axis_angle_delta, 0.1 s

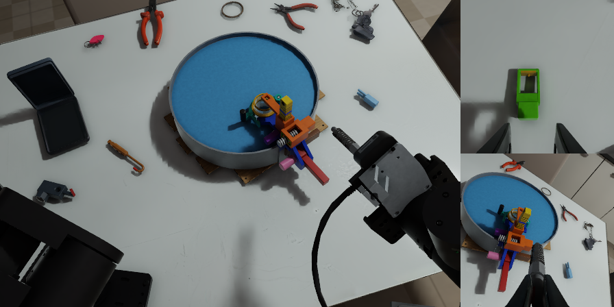R 163 -108 263, 78 49 -38, 62 -64 46, 9. L 120 532 57, 44 54 -72, 79 -62 1, 31. Camera -88 -1 737, 46 12 -88, 13 -99 -7

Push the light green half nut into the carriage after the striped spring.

right position: 0.0 0.0 0.0; rotation: -0.12 -0.28 -0.95 0.1; gripper: 0.0
left position: -0.7 -0.4 -1.3; rotation: -0.64 0.67 0.37 2.7; gripper: 3.2
